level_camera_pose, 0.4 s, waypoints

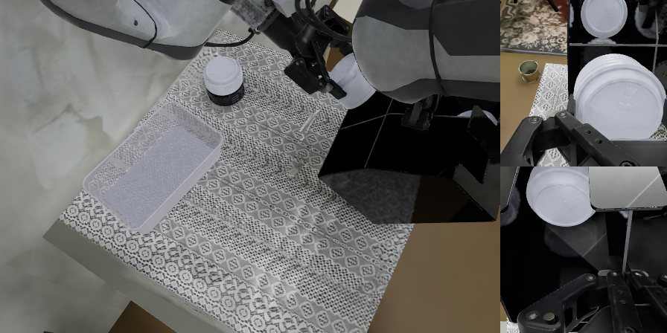R 211 515 327, 17 98 -10, -48 -1 -88, 4. L 120 521 429, 72 59 -35, -43 -2 -90, 77. Camera 713, -7 88 46, 100 8 0
R553629332517598490452499412004 L530630357572559465457498410077

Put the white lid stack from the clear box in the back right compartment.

R553629332517598490452499412000 L529631357571560464457498410037
